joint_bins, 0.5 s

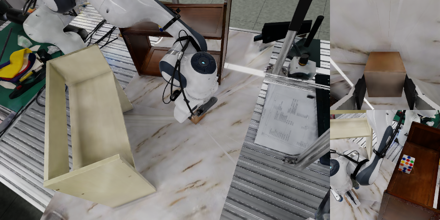R joints -4 43 -2 -91 5 125 56, 653 -58 41, -16 6 -99, -35 -94 0, 57. Camera 857 -445 771, -38 40 -84, 88 45 -18

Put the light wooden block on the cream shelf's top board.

122 91 126 111 119 108 91 49
